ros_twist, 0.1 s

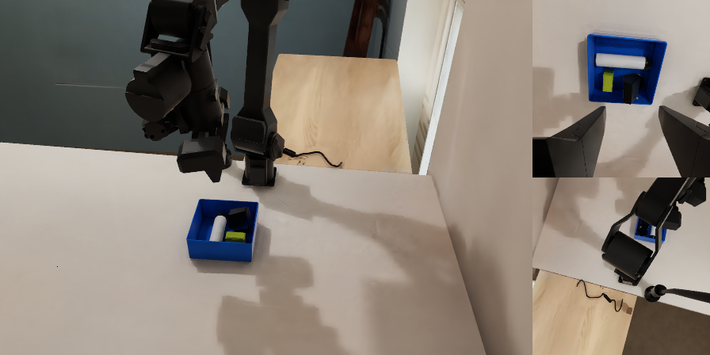R 189 -46 152, -6 14 -99, -99 -11 5, 45. Camera 823 89 581, -82 -7 -57, -9 100 0

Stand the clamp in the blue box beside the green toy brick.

finished: true
